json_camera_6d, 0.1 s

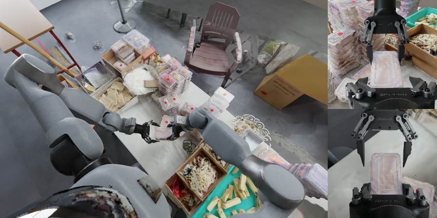R 18 146 911, -50 35 79, 2 -91 42, 65. L -25 148 904, 78 27 56, -2 91 -42, 91. Camera 1067, 0 -42 -91
{"right": {"position": [0.018, 0.146, 0.911], "rotation": [-0.867, -0.219, -0.447, 0.015, -0.910, 0.415], "gripper": 0.065}, "left": {"position": [-0.025, 0.148, 0.904], "rotation": [0.620, -0.314, -0.719, -0.023, 0.909, -0.417], "gripper": 0.091}}

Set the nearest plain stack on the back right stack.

{"right": {"position": [0.017, 0.147, 0.911], "rotation": [-0.867, -0.220, -0.447, 0.016, -0.909, 0.417], "gripper": 0.052}, "left": {"position": [-0.022, 0.146, 0.905], "rotation": [0.618, -0.314, -0.721, -0.020, 0.910, -0.414], "gripper": 0.092}}
